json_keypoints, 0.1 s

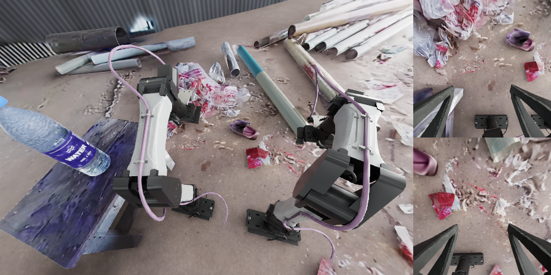R 297 -278 196, 20 0 -98, -4 -100 -1, 79. L 275 220 304, 45 1 -89, 1 -100 -1, 90. Camera -93 -7 707, 56 24 -80, 24 -96 -12
{"right": {"points": [272.5, -277.5, 313.8, 298.6, -228.0, 196.7, 295.1, -327.3, 196.0]}, "left": {"points": [220.5, 217.9, 411.0, 275.3, 164.7, 303.4, 274.7, 274.3, 304.8]}}

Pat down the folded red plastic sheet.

{"done": true}
